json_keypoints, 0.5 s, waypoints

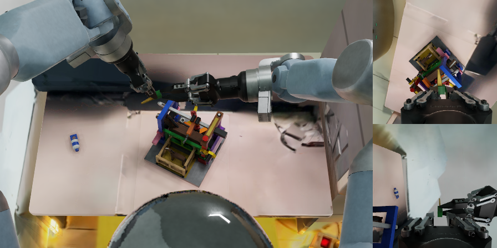R 546 -6 254, 12 97 -20, 12 18 98, 25. L 548 22 257, -9 -35 -93, 96 21 -17, 15. Camera 5 8 1215, 43 -5 -90, -11 -99 0
{"right": {"points": [532.4, -122.6, 277.2, 543.7, -9.9, 231.8, 549.1, -1.7, 275.3]}, "left": {"points": [558.7, 63.2, 368.8, 564.9, 25.4, 253.7, 531.1, 18.1, 259.6]}}

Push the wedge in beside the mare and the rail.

{"right": {"points": [534.9, -114.1, 275.3, 546.6, -1.5, 229.8, 552.1, 6.7, 273.7]}, "left": {"points": [558.7, 63.1, 368.8, 557.6, 23.8, 255.0, 538.3, 19.6, 258.4]}}
